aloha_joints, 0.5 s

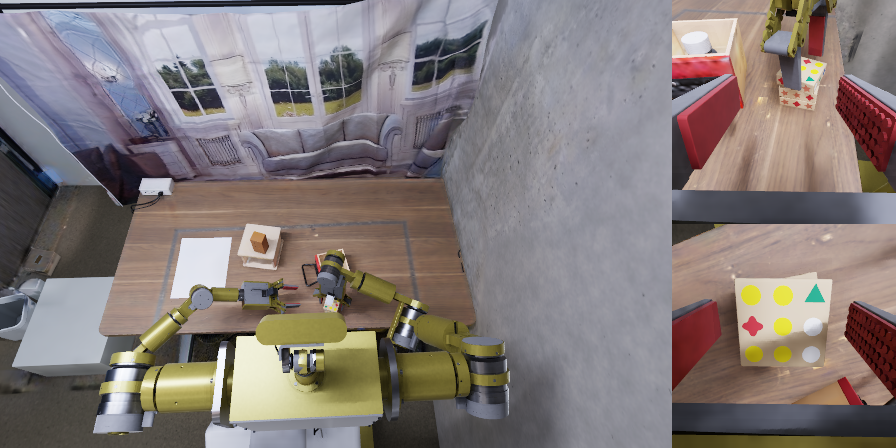R joints -63 106 -154 80 24 -105 90, 359 -67 59, -9 3 -100, 34 94 0, 77. L joints -91 -67 132 -110 -67 47 56, 370 66 130, 10 -90 -43, -99 -11 0, 62. Camera -148 -44 1482, 52 -3 -85, -5 -100 1
[-1.596, -1.166, 2.309, -1.920, -1.163, 0.827, 0.974, 0.74, -1.103, 1.853, -2.696, 1.389, 0.414, -1.830, 1.575, 0.92]

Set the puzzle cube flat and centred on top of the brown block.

[-1.869, -1.300, 2.535, -1.849, -0.905, 1.070, 0.702, 0.99, -1.059, 1.859, -2.661, 1.465, 0.450, -1.934, 1.593, 0.94]
